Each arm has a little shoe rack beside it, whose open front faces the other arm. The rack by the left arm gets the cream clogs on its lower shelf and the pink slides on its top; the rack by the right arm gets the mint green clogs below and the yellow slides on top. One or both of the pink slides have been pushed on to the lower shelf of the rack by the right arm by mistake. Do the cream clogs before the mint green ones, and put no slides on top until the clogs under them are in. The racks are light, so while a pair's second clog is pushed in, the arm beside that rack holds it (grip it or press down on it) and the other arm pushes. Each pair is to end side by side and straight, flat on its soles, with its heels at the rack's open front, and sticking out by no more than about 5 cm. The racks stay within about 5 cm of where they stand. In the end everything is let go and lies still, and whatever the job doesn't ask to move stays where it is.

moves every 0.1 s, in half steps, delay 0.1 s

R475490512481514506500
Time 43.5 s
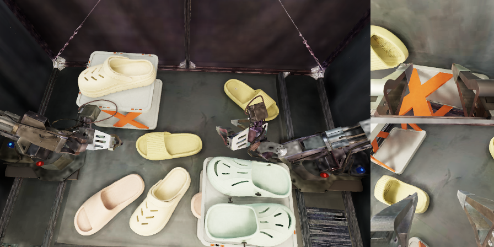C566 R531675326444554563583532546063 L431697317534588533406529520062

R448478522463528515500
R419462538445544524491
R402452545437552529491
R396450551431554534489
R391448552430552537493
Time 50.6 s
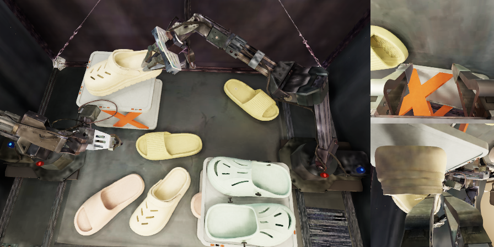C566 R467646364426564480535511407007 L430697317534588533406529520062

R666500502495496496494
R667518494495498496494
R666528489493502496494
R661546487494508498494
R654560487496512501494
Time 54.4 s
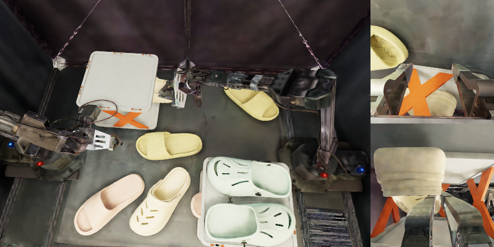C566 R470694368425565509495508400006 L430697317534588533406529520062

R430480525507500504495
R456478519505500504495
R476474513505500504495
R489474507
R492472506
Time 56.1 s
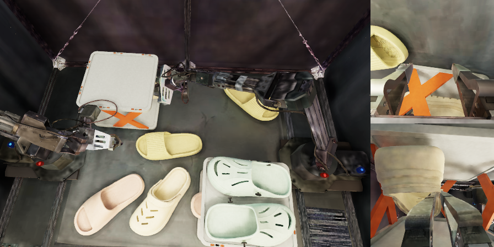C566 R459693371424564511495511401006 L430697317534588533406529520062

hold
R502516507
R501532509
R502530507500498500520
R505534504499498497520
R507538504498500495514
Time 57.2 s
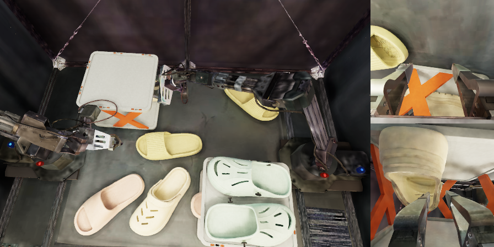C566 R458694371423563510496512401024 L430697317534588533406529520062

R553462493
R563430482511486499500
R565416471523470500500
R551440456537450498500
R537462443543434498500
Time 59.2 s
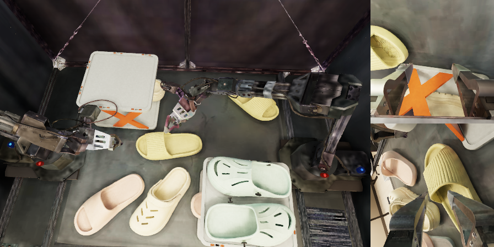C566 R481687323437567461531568567032 L430697317534588533406529520062

R522506412539424534500
R522506412536424536500
R522508412536424536500
R520512412534426537500
R518518411533424539500
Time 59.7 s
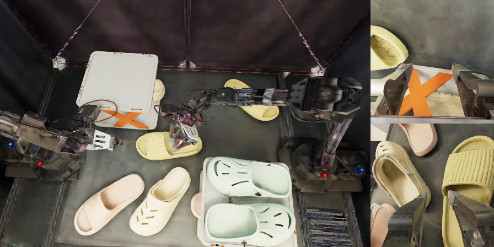C566 R485689308445566448467540585033 L430697317534588533406529520062

R516522423527434532500
R516526429521444526500
R512522453510466514500
R508514471501486503500
R506510481497496497500
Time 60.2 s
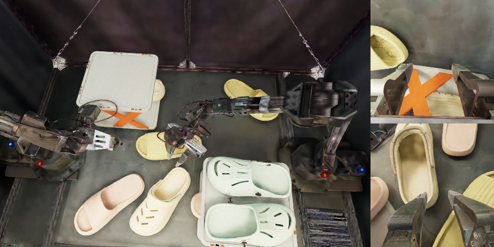C566 R487691296453565440428511569033 L430697317534588533406529520062

R505510485
R505510485
R505510485
R505506485
R503504491
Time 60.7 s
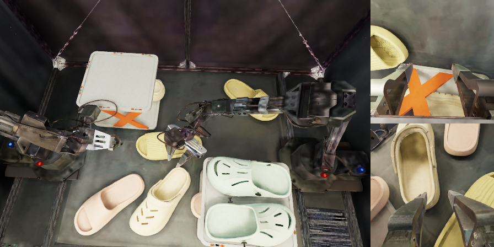C566 R488692295454565439427512568033 L430697317534588533406529520062

R504504495
hold
hold
hold
hold
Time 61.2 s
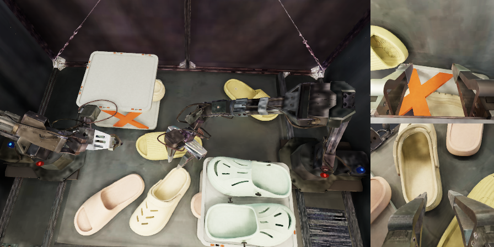C566 R488693294455565439427513567033 L430697317534588533406529520062

hold
R487524483
R474548464
R465558454
R462550451
R471526473501498504466
R482506492502498505466
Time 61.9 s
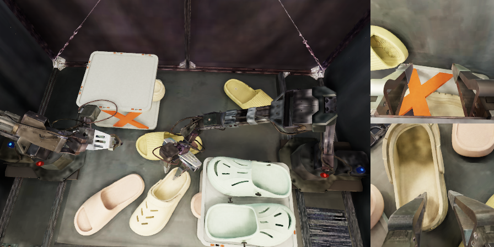C566 R484702286456565438427515567027 L430697317534588533406529520062

R490506503504500501481
R497510501503498499493
R497508501503498499493
R500510500503500499493
R500484500
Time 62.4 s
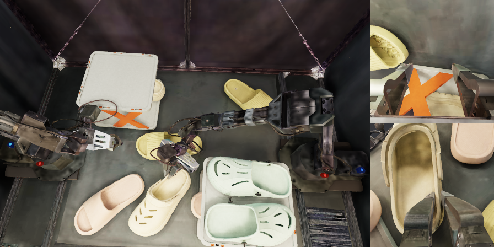C566 R482702286455564438427513567008 L430697317534588533406529520062

R500464500
R502448501
R497434501
R491442501500498506493
R489454501499500508493
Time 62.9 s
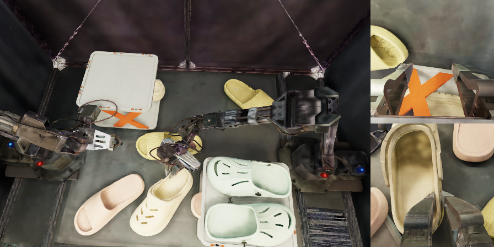C566 R484699286458566438427516567008 L430697317534588533406529520062

R489466501500500506493
R489466502502500507493
R489466502502502507493
R489466502499502508493
R490474503500502506493
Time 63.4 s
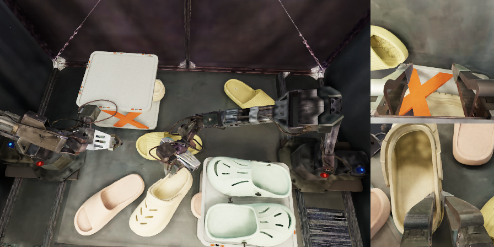C566 R483696286457566438427515566008 L430697317534588533406529520062

R493486502
R496492501
hold
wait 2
R511484536498506499493 L514472509499498502494
R525472570496512499493 L530446519497496503494
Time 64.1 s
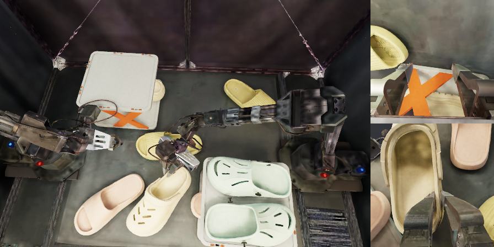C566 R482693286456565438427513567008 L431696317534588533406528521061

R548450614497520501493 L545408536492492504485
R568442640497524503493 L554382546488490504487
R583446651497534503493 L549370559485490506471
R590458651497542501493 L542368567482490504477
R593480648498550499493 L530390586484490505465
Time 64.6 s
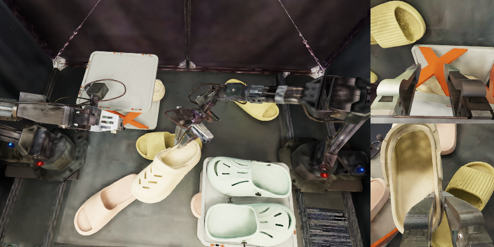C566 R493680311443562447439512579008 L440676326528592529405524518030

R593494648497556497493 L519410599485490506476
R596514647495558496493 L500440610485492507490
R599526642494558500493 L488460616484494509500
R593560625494560498493 L481484604485496507500
R583586609496562494493 L482498585485496506500
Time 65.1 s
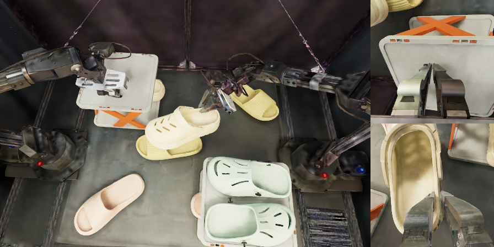C566 R512678342425561474476512596008 L441663349518597519402516512000

R561586582497556490493 L487518550491498501500
R545574560496550488493 L493532527
R527554532495530490493 L501522511
R518538510496512492493 L499508504
R511530499496504494493
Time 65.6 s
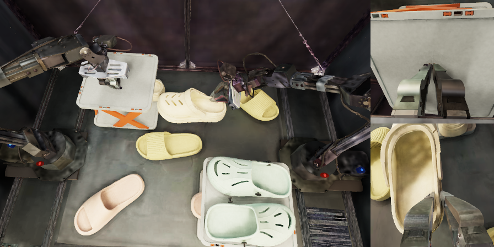C566 R521688358422563501511511599008 L439667358515598514402514511000

R510528497496500494493 L499496504
R510526495496500494493 L499496502
R510526495495500496493 L499496502
R508522494 L499494502
R507514498 L499494502
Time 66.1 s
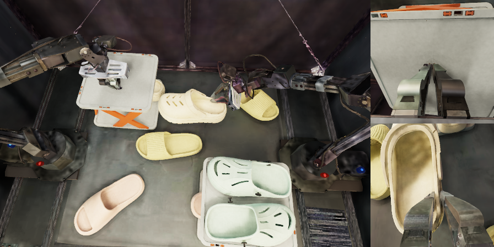C566 R522690358423564502512512599008 L439668358515598513402514511000

R504506501 L499496502
R504504501 L500496500
hold
hold
hold
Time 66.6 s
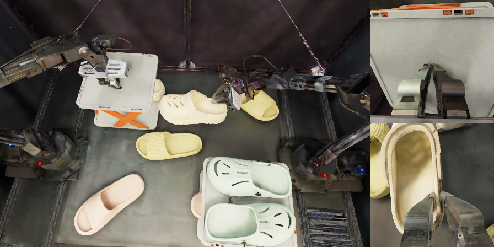C566 R523691357424565501513513598008 L439667358516598514402515511000

hold
L498506499
L500512500
L500516500
L500518500
L500520500
L500522500
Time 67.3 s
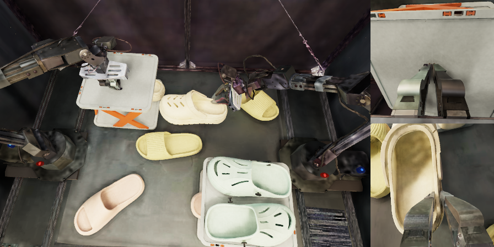C566 R523691357424565501512513598008 L439669358517597514402516511000

R463504504 L498518499
R428510507 L497518497
R390510507 L497518497496498505500
R372508505 L497516497
R367504505 L497518497496498505500
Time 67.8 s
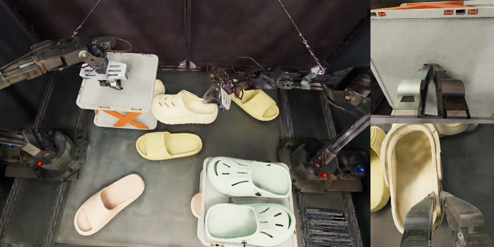C566 R512695359424565501513513598008 L439669358519597516402517511000

R365498505 L497518497496500505500
R368494503 L497518497496500505500
R372492503 L496518499496498505500
R377492500 L497518497496498505500
R379490501506498502493 L496518499496498505500
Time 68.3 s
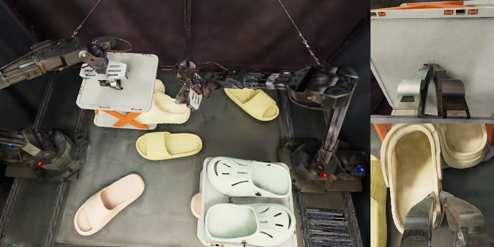C566 R485698361425566501514515598008 L439669358519597516402517511000

R389490498506498502493 L497518497496500505500
R399488499505496504493 L496518499
R413490502507496504493 L496518499
R420492500505498504493 L496518499
R448492497 L497516497
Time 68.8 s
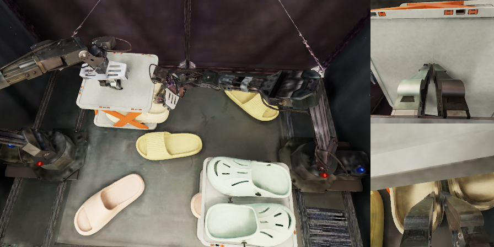C566 R464699362424565501513514598008 L439669358519597516402517511000

R471490492 L497518497496498505500
R486490491 L497518497496498505500
R489492488 L497518497496498505500
R491492490 L497518497496500505500
R491492490 L497518497496500505500
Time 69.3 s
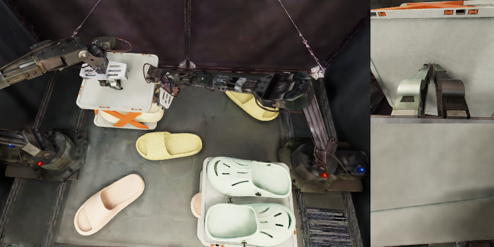C566 R461699363424565501513514598008 L439669358519597516402517511000

R491492490 L497518497496498505500
R493494489 L497518497496498505500
R494492492 L497516497
R496492494 L497516497
R497494497 L496518499
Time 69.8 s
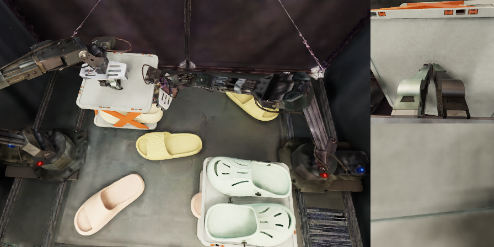C566 R460699362424565501513513598008 L439669358519597516402517511000

R496492499 L497518497496500505500
R497494497 L496518499496498505500
R498494499 L496518499496498505500
R498496499 L494518498496498505500
R498494499 L497518497496500505500
R499496497 L497516497
R497494497 L497518497496498505500
R498496499 L497518497496498505500
R498494499 L497518497496498505500
R498496499 L497518497
R498496499 L497518497
R498496499 L497518497
L499516497
L497516497
R501498498500500500518 L494486494496500505514
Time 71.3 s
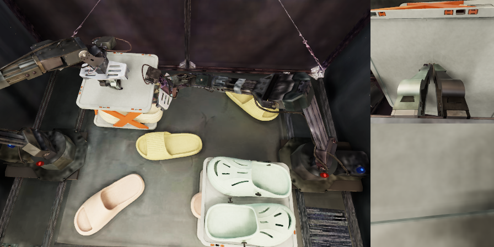C566 R460699362424565501513513598008 L439669358519597516402517511000

R499498502502500501518 L489454490496502505505
R501498503502500501513 L494444462496508507500
R506498513 L504444440496516507500
R508500520 L517480396492528512511
R507502515 L525512365488534517512
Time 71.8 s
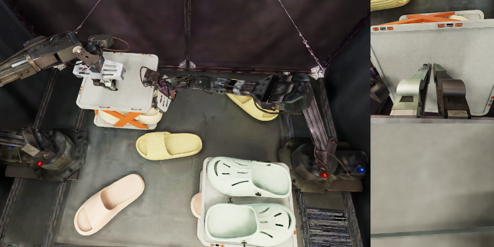C566 R458698359424565500511513598025 L437662351514598511402512516003

R531478515 L527534348487538519516
R555452512 L522546343485540518510
R573430497504488499500 L517552341483538518513
R580420481508476496500 L512554341483536518509
R586426453517450493500 L508556342487536514510
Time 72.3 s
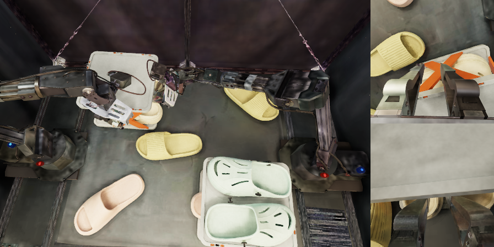C566 R467688360423564499507510599025 L443669318504600498410504543026

R588436433526430492500 L505560343487534514506
R594446418529420491500 L501562344487534513500
R596452417527418490500 L499562343490532511500
R600458412527416490500 L495560348491528508500
R603464410526416492500 L492558356490526505500
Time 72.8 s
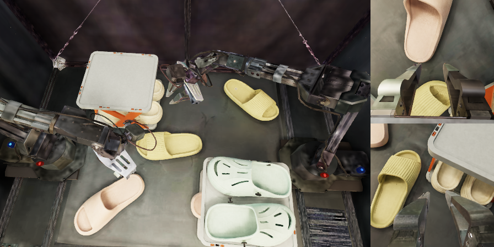C566 R486671345433570474453488587025 L444681285495599489424503565033

R603468409528416493506 L493548385490520503500
R601470408526416492506 L494536411493514502500
R602476406527416490500 L500518449497506501500
R601478403525414489500 L501506473
R601482408525414488500 L501500490
